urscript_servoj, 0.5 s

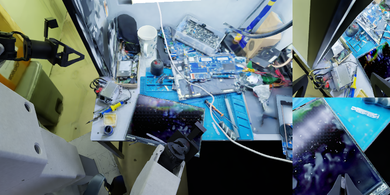R joints -5 -36 33 101 -53 -43 -26, 548 -180 32, 59 16 -79, 25 -97 -1, 5. L joints -48 -1 8 -151 43 47 -25, 297 251 245, 79 -1 -62, 28 -89 37, 89. Camera 344 -248 760, 17 39 -90, 89 -46 -3
servoj([-0.0826, -0.6361, 0.5779, 1.7676, -0.9241, -0.7588, -0.4470]) # right
rq_move(240) # right
servoj([-0.8406, -0.0151, 0.1461, -2.6429, 0.7561, 0.8184, -0.4314]) # left
rq_move(3) # left

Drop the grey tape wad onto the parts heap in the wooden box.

servoj([-0.1926, -0.7031, 0.7578, 1.9199, -0.8949, -0.7556, -0.3607]) # right
rq_move(255) # right
